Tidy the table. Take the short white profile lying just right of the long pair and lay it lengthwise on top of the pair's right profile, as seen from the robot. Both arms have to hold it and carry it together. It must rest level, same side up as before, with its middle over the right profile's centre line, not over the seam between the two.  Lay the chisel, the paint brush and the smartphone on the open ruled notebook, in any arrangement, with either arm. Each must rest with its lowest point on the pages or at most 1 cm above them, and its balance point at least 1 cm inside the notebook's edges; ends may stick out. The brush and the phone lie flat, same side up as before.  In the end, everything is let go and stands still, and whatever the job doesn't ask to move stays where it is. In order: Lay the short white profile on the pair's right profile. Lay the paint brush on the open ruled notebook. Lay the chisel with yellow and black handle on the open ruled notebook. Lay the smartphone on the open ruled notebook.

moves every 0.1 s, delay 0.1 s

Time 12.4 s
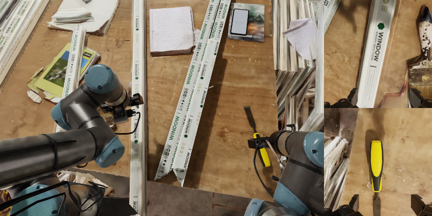C564 R579697303496594534401500489087 L445690333496599516403500475088

R510512496 L426526438500488500500
R506508498 L442530453500492500500
R504505498 L457531466500495500500
R502503499 L471525478
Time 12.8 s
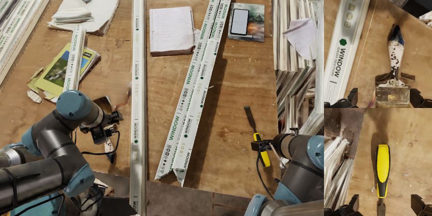C564 R581700303497594534401500489087 L429695320494599516406500467088

L481520486
L489513491
L494508495
L497504497
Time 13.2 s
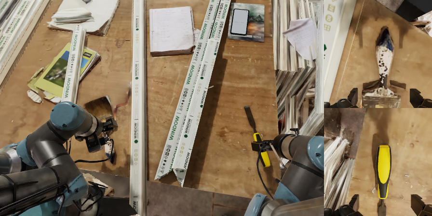C564 R581700303497594534401500489087 L424700316494599516406500465088

L498502499
hold
hold
hold
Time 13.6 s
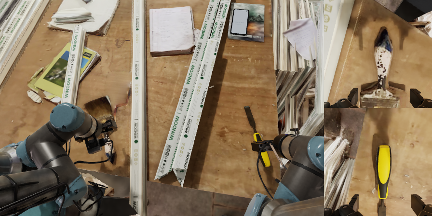C564 R581701303497594534401500489087 L423701316494599516406500465088

R500508499500500500468 L499505500497500499469
R500517499500500500468 L499510499494500497469
R499526498500500500468 L500517499489500495469
R499532498 L501522499485500494490
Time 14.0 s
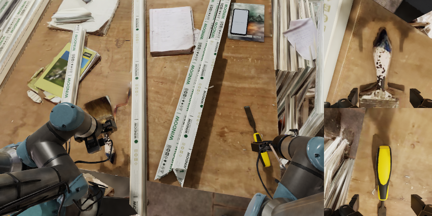C564 R581702302497594534401500489082 L423702316494599513406499465080

R499532499500500500478 L501526500486500494485
R499530499500500500492 L501529500489500495500
R500525499 L501529500493500497500
R500521499 L501527501496500498500
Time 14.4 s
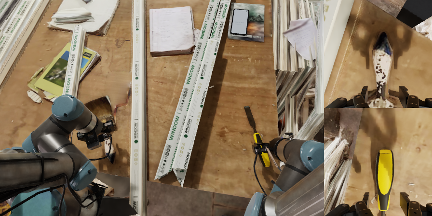C564 R581710302497594535401500489055 L423708315498600502406499465057

R500516500 L501523500
R500513500 L501518501
R500510501 L501514500
R500508501 L501511500
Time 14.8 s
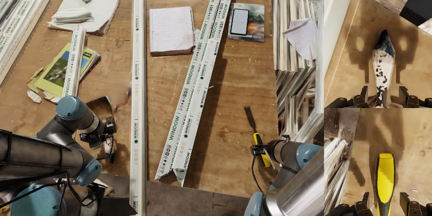C564 R581714302497594534401500489055 L423714315500600500406500465057

R500505501 L500507500
R500503500 L500504500
R500501500500500500460 L500502500500500500460
R500501500500500500460 L501501500500500500460
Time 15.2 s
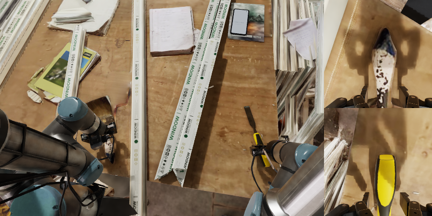C564 R581715302497594534401500489055 L423716316500600500406500465057

R500500500500500500460 L501501500500500500460
hold
R500500500500500500460 L501500500500500500460
R500500500500500500467 L501500499500500500466
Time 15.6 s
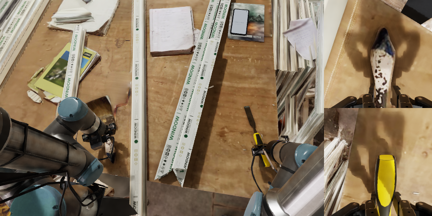C564 R581715302497594534401500489031 L423716316500600500406500465035

R500500500500500500470 L500499499500500500466
R500500500500500500470 L500499499500500500466
R500500500500500500470
hold
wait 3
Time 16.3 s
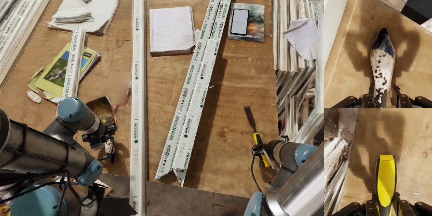C564 R581715302497594534401500489030 L423716315500600500406500465035

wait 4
R500494500 L500496500
R500489500 L500491500
R500471500 L500481500
R500456501 L500472501
R499436504 L501459501
R498442504 L501465501
